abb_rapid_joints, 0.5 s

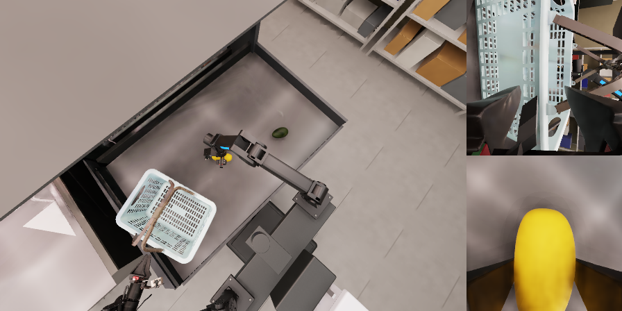R joints 9 175 118 -36 -6 -30, 437 -162 25, -8 7 -99, -64 76 11, 54. L joints 50 160 101 -73 64 -127, 335 421 206, 51 -80 -33, 9 -33 94, 54. Camera 230 -29 1079, 16 -17 -97, -74 -68 0
T_ROB_R: MoveAbsJ [9.4,174.8,117.8,-36.0,-5.8,-30.3], vmax, fine, tool0;
T_ROB_R: g_MoveTo 53.9;
T_ROB_L: MoveAbsJ [50.5,159.8,100.6,-73.1,64.1,-127.0], vmax, fine, tool0;
T_ROB_L: g_MoveTo 53.8;

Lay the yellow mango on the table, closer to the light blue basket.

T_ROB_R: MoveAbsJ [9.2,166.9,112.3,-38.4,-6.0,-30.5], vmax, fine, tool0;
T_ROB_R: g_MoveTo 38.7;
T_ROB_L: g_MoveTo 52.9;
